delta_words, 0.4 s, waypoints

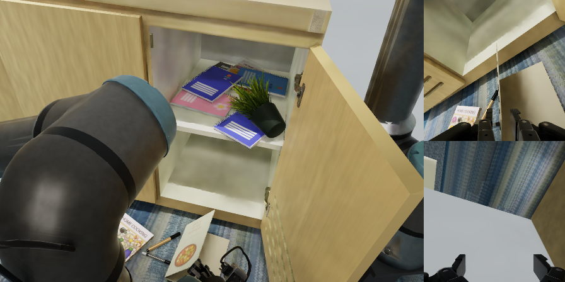R 764 136 783, -3 88 47, -100 1 -9, 88. L 22 816 434, -24 55 80, 73 64 -23, 26. Camera 1006, 4 63 78, 100 -6 0

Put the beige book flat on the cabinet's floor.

L left 33 down 60 away 55 tipnear 2 ccw 3 tipright 2 close 1
